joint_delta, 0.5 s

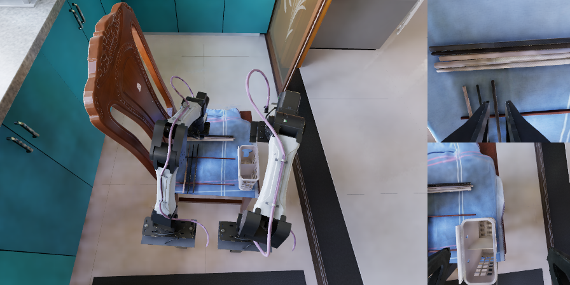R joints -13 75 90 -77 -6 -11, 282 -201 311, 46 -1 -89, -3 -100 0, 90. L joints -12 122 94 -60 0 -8, 403 66 71, 3 -1 -100, -8 -100 1, 14. Camera -140 -36 970, 50 3 -87, 6 -100 0

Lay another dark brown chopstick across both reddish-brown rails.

L436547590454510708499
